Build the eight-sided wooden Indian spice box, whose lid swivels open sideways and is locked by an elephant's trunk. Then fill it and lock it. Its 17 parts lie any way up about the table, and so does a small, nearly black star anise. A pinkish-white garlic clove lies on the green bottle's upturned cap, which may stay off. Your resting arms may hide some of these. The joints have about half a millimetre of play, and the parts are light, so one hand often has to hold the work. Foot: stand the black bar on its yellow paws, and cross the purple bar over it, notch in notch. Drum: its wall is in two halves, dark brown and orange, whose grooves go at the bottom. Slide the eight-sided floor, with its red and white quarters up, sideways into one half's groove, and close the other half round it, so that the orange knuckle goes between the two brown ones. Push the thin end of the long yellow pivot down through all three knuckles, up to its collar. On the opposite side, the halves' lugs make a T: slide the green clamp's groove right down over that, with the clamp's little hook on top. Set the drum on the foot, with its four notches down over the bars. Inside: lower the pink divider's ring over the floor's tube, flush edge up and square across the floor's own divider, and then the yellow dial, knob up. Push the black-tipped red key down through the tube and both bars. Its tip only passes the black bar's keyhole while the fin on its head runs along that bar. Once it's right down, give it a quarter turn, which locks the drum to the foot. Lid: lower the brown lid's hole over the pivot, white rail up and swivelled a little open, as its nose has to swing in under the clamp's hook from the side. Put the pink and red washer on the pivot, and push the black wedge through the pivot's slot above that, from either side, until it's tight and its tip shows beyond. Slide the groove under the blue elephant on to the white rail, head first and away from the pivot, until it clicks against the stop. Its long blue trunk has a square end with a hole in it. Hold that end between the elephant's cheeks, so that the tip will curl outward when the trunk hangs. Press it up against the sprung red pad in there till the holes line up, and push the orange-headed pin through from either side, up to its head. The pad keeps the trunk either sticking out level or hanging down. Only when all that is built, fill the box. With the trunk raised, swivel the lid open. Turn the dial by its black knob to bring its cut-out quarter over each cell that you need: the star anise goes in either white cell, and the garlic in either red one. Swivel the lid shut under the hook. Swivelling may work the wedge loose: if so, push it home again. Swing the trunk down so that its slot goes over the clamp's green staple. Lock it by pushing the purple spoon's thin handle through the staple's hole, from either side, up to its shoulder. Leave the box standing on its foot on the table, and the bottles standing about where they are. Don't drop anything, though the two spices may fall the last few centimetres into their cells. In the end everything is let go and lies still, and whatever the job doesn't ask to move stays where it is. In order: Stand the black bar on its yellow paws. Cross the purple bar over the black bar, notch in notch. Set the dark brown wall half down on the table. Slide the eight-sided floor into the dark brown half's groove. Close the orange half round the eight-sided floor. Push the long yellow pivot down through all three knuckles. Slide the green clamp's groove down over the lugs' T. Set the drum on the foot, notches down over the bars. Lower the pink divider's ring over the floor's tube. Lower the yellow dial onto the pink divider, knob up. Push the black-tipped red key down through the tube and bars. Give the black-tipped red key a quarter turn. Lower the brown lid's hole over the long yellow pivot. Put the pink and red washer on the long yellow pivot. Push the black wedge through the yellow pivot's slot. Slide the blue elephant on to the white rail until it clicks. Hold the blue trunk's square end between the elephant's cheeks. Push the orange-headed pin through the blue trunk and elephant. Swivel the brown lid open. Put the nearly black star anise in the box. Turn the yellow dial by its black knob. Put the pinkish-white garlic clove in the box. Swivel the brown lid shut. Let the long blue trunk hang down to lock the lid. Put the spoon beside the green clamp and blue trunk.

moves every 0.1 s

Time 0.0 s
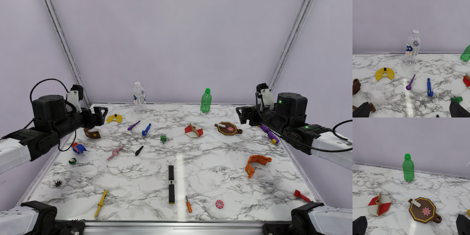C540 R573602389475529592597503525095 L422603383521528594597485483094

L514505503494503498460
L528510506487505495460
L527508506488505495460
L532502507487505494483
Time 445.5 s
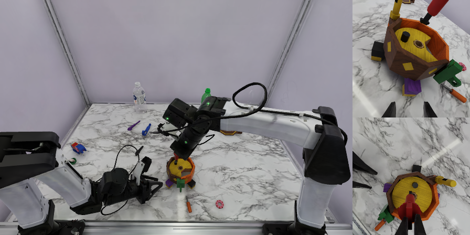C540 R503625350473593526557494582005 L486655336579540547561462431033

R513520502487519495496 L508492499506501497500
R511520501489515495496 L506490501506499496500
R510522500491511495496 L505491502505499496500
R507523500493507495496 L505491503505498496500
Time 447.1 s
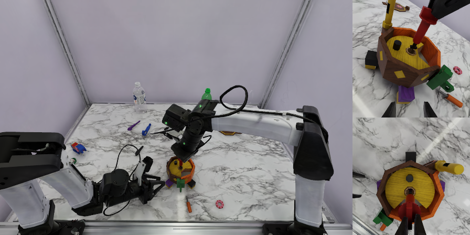C540 R507633350483597518571499571005 L488652336580534549559464428034

R499497500 L499502500
R499497500 L499502499
R499497500 L499502498
R500497500 L499502499
R500497499
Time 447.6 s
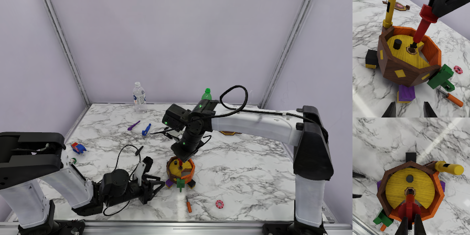C540 R507633350482597518571500571005 L488652336580535549559464428034

R500497499
R500497499
R500497499
R500497499
R500500500
R500502500
R500504500
R500505500
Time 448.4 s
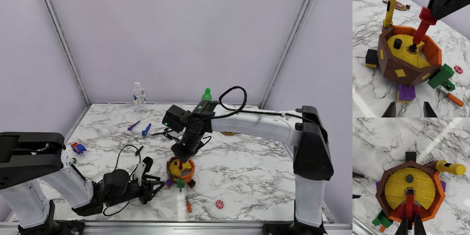C540 R507635350483597518571499570005 L488652336580535549560464428034

R500505501
R499505501
R499505501
R499505501
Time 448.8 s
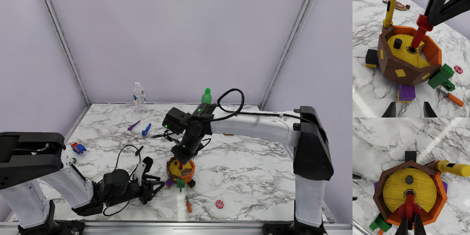C540 R507637350483597518571499570005 L488652336580535549560464428034

R499505501
R499505501
R499506501
R499506501
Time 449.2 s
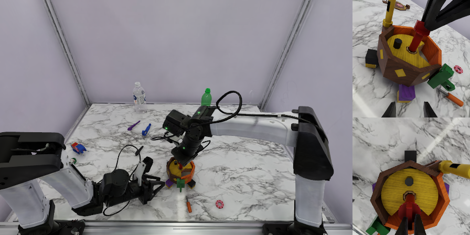C540 R507639350483597518571500570005 L488652336580535549559464428034

R499504501
hold
hold
hold
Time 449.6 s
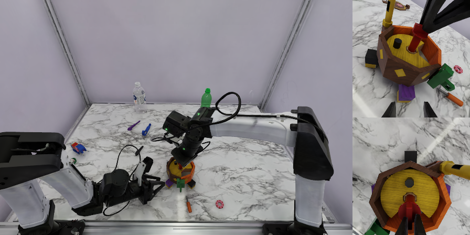C540 R507640350482597518571500570005 L488653336580535549559464428034

hold
R500503500
R500507501
R500510501
R499510501
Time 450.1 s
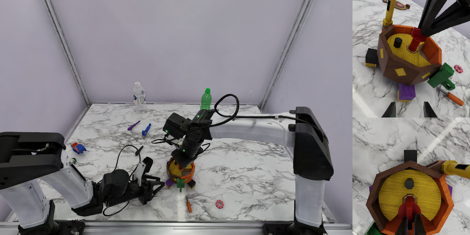C540 R507642350482597518571500570005 L488653336580535549559464428034

R499511501
R499511501
R499508501
R499508501
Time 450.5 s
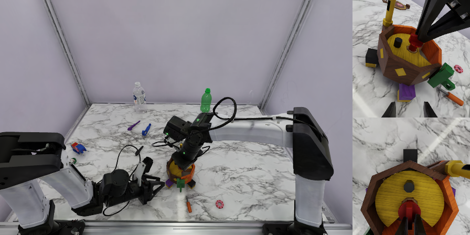C540 R507645350482597519571500570005 L488653336580535549559464428034

R499509501
R499510501
R499509501
R499508501
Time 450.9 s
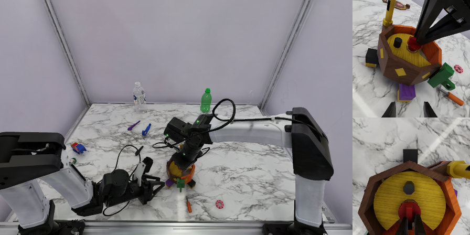C540 R507646350481596519571500570005 L488653336580535549559464428034

R499509501
R499510501
R499509501
R499508501
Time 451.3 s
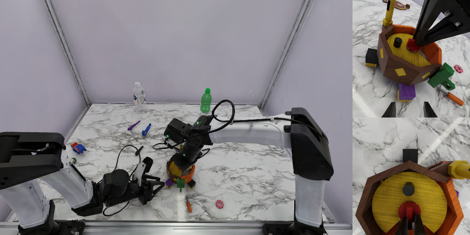C540 R507647350481596519571500570005 L488653336580535549559464428034

R499507501
R499507501
R499506501
R499506501
R499506501
R499504500
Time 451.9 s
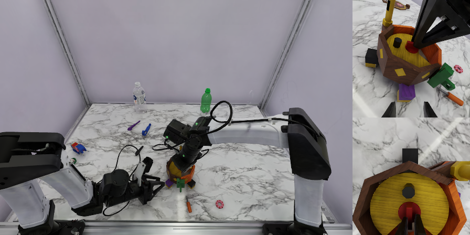C540 R507648351482596519571500570005 L488653336580535549559464428034

hold
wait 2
R500501500500499500520
R500501500500500500520
R500501500500500500517
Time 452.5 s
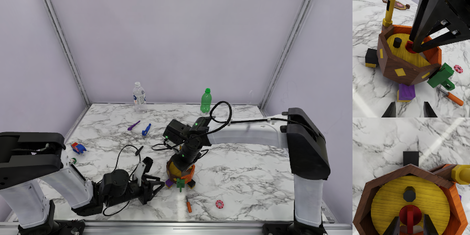C540 R506649351481596519571500570023 L488653336580535549559464428034

R503501499
R504499498
R504499498
R503498498
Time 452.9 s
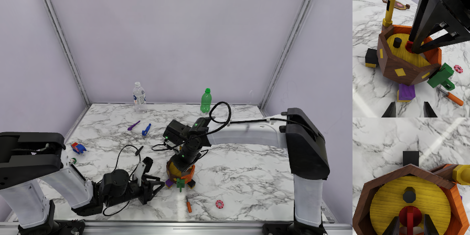C540 R506649351481596519571500570024 L488653336580535549559464428034

R503498498
R503492497
R504487495
R505477493
R504467493
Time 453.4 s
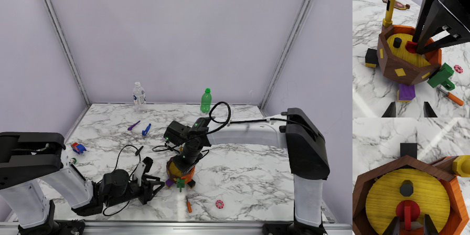C540 R508650350485597517571499570024 L488653336580535549559464428034

R502461494
R498457496502500505500
R495463497502500505500
R496472498502501505500
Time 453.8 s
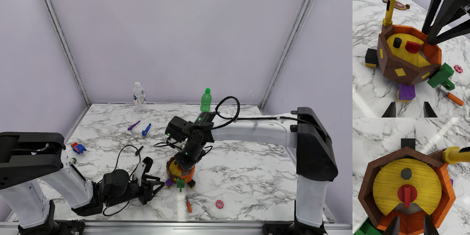C540 R510644348485597517571499571024 L488653336580535549559464428034

R495479499502501504500
R495481499502501504500
R494481500502500504500
R494481500502500505500
